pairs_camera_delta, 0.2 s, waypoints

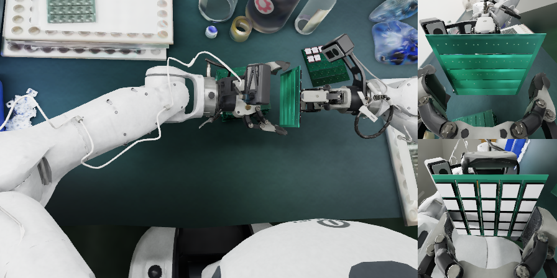R 162 -81 704, -99 0 -13, -13 -4 99, 106. L 159 -80 703, 99 1 13, -1 100 3, 120. Camera 859, 13 -23 -97

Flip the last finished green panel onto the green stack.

R: position x=+0 y=+0 z=+0 rotation rx=+0.0 ry=+0.0 rz=+0.0 grip=-14 | L: position x=+2 y=-1 z=+0 rotation rx=+0.3 ry=-0.1 rz=+0.0 grip=-28
